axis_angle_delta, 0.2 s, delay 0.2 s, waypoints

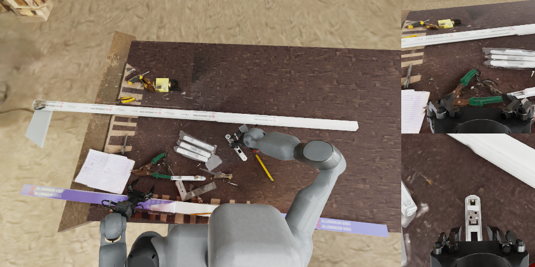R 573 -147 15, 28 20 -94, 57 -82 0, 50. L 294 323 142, 77 -23 -59, -28 -96 1, 89. Camera 59 59 1277, 41 0 -91, 2 -100 1

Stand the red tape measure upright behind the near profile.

right position: -0.1 -0.1 2.1; rotation: -0.53 0.33 0.78 0.2; gripper: 6.2
